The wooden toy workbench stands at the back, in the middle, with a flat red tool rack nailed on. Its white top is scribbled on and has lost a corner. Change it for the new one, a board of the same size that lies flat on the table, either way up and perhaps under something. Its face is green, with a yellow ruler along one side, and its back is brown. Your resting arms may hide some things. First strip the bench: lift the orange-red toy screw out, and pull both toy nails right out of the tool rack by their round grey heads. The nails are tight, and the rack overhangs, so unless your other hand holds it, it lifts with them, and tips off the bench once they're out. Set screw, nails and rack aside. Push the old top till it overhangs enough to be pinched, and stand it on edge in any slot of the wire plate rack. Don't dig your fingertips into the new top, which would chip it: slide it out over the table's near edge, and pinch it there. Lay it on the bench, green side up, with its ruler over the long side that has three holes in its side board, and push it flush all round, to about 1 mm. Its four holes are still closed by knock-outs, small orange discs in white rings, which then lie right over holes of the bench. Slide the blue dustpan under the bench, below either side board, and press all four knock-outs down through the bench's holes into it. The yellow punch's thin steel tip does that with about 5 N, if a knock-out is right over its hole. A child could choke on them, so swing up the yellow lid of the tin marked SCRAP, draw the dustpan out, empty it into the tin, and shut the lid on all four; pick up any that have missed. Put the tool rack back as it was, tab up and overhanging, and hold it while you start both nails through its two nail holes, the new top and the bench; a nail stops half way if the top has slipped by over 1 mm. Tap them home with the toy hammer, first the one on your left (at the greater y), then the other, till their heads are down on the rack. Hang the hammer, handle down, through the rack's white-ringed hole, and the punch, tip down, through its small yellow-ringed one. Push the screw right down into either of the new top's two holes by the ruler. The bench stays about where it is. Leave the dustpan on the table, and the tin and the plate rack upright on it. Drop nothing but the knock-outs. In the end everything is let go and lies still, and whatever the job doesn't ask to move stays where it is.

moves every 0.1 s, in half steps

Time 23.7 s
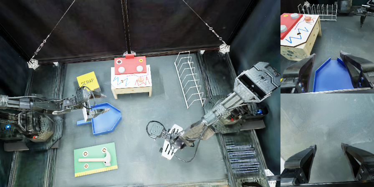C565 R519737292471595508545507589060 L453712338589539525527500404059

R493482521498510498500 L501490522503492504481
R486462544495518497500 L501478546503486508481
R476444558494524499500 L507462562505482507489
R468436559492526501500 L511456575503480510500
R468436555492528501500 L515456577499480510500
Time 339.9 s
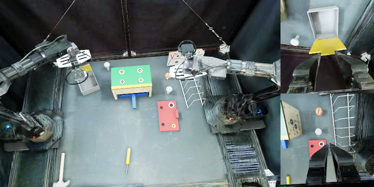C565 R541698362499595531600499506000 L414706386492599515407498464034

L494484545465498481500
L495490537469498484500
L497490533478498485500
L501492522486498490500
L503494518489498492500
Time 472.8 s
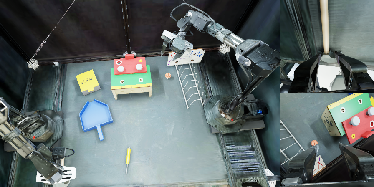C565 R523696388460586467411473536050 L399742254480598493598520507032

L487520510
L487520510
L487522508
L487518510
L487512510
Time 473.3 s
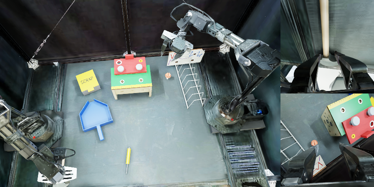C565 R523696388460586467411473536050 L399744254480598493598520507032

L487508510
L487506510
L487506510
L487506510
L487506510
L487506510
L487506510
L487506510
L489506510
L487506510
L487506510
L487506510
L487506510
L487506510
L487506510
L487506510
L491504507
L495502505
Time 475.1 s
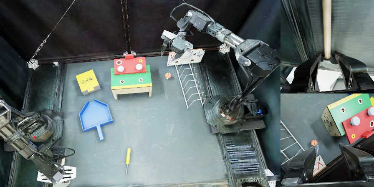C565 R523696388460586467411473536050 L397745255479598494598521507032

hold
hold
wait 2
L500500498500500500467
L500500498500500500467
L500500500500500500482
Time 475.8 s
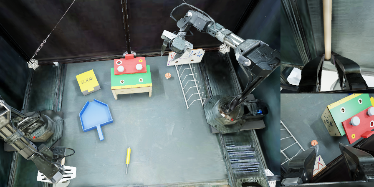C565 R523696388460586467411473536050 L397745255479598495597521507015

L500500500500500500486
L500500500500500500486
L500500500500500500486
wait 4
L500476500
L500452500
L506436499495500497490
L518432497491498493490
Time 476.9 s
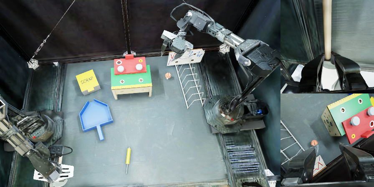C565 R523696388460586467411473536050 L396739257478597495597522506015

L533438507479492483490
L551444521472486474490
L558452540471480470490
L557456548471476468490
L554460555475474467490
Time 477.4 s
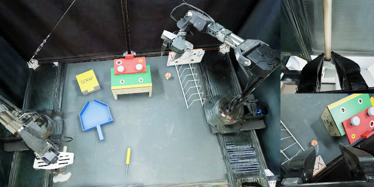C565 R523696388460586467411473536050 L405727263499597475599504513015

L553464557477472467490
L551466561481472464490
L554466563483472464490
L552468567487470466490
L552468567489468465490
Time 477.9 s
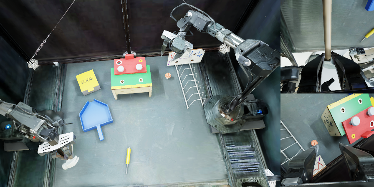C565 R523696388460586467411473536050 L415720276530588464593482533015

L537480545495478477490
L537480547497480478490
L540476557498478474490
L538480551499478478490
L538480553501476480490
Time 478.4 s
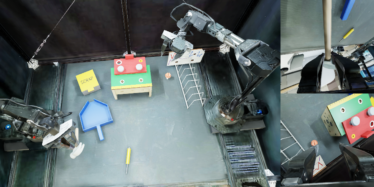C565 R523696388460586467411473536050 L422716287551580468582467548015

L541476561503474477490
L539478559503476479490
L542478565505476481490
L542476569507476481490
L545474572507474481490
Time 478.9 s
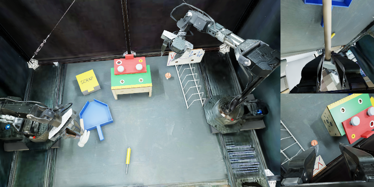C565 R523696388460586467411473536050 L429711299567572481567454559015

L543474575508474483490
L545472576510474484490
L546472580510474486490
L539472559508482489490
L539468563510484488490
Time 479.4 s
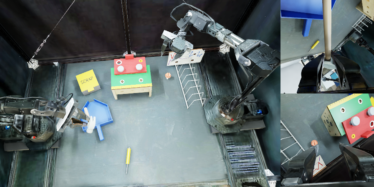C565 R523696388460586467411473536050 L436708313574567496553445565015

L544466570512482488490
L550462584512478488490
L542466567511484490490
L540466567513486490490
L543466575515484490490
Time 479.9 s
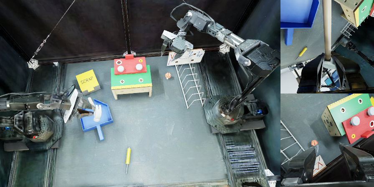C565 R523696388460586467411473536050 L442705325577563509543438566015

L547462586515482490490
L538468567513486490490
L536466570513486490490
L539464577517486490490
L543460591519484491490
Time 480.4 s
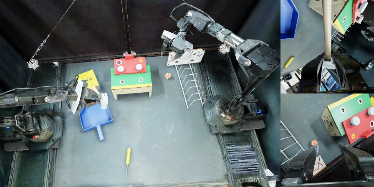C565 R523696388460586467411473536050 L449701339578559522534431564015

L535468572515486492490
L535466572517488491490
L537464577519488491490
L541460591521486491490
L531466572517490493490
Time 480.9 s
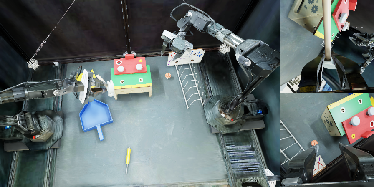C565 R523696388460586467411473536050 L455698353577554534527424559015

L531466574519490493490
L534464582523490495490
L536460594525488494490
L527464575521490493490
L525466575523488493490
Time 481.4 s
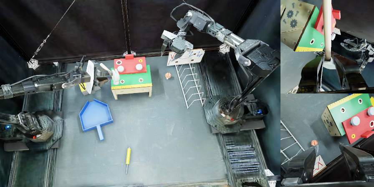C565 R523696388460586467411473536050 L461695366576548544523417551015

L528464583527488494490
L530464593528484496490
L521466576520484495490
L514470569519484493490
L508472568521486495490
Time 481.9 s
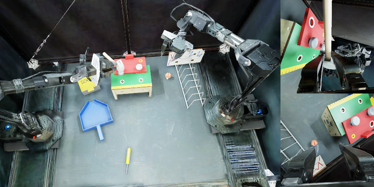C565 R523696388460586467411473536050 L465694379573541555521410539015

L505476564526490498490
L504476556524492499490
L504474544520494499490
L499480533516494498490
L495486525514494500490
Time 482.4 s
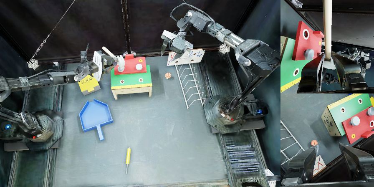C565 R523696388460586467411473536050 L465694386570535562521407529015

L493490521512496500490
L490498518512496502490
L488502516510496503490
L488504514511498505490
L492498513510498503490
